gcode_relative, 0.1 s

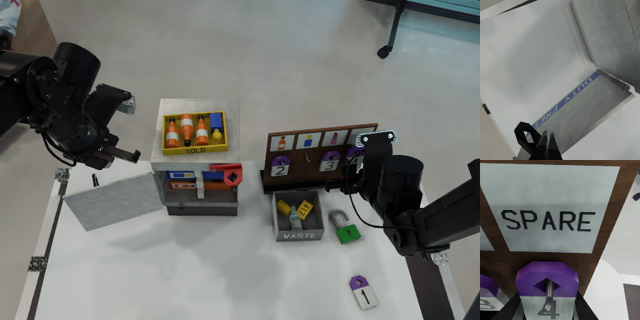R 429 -269 111, 89 8 -46, 10 -100 1, 34. L 369 200 220, 21 -9 -97, -40 -92 0, 0. Camera -28 -5 780, 57 -3 -82, -4 -100 1

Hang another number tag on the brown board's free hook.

T1 G91 G1 X-1.0 Y0.2 Z-2.7 A0.2 B-0.6 C0.0 S0.2
